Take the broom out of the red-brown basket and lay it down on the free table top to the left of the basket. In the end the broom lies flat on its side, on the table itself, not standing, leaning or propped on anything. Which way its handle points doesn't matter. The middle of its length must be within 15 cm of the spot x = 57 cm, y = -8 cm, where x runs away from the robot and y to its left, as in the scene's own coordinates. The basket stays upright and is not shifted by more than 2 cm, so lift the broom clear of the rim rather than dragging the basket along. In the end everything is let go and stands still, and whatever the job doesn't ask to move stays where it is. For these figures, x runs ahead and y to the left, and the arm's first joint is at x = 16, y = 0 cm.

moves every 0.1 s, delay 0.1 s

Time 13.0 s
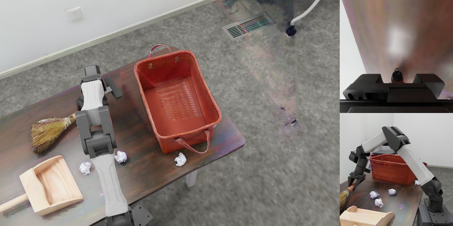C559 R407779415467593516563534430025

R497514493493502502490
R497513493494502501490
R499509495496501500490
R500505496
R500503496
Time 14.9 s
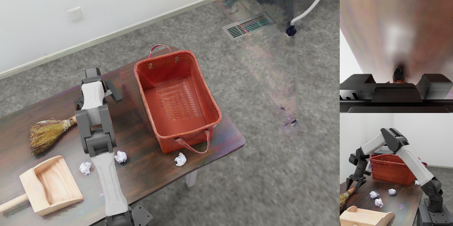C559 R406782414465593512560533427043

R502502497
R506490496
R510477495
R514459493499500500532
R517441493500500500532
R515424497502501500521
R509428509508501502500
R505419514511501503500
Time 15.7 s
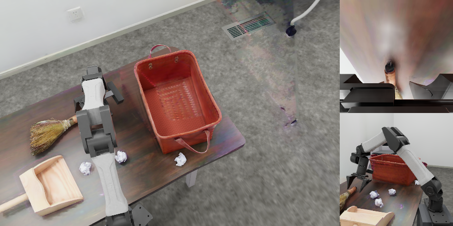C559 R409776409468595502562523425075

R504435512510501503500
R504450510509501503500
R504463508508502503500
R504468508508502503500
R504468511509502503500
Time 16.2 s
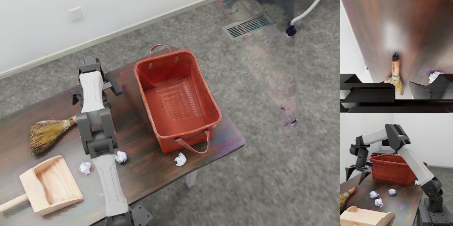C559 R410766409467594503563524426075

R503468512509502503500
R502470511509502503500
R500475510508501503500
R498484507506500502500
R497495505503500501500
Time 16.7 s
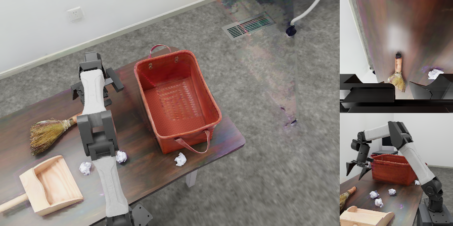C559 R411758411466594510561530427075

R497503503
R498505502
R498505502
R498505502
R498505502
R498505501
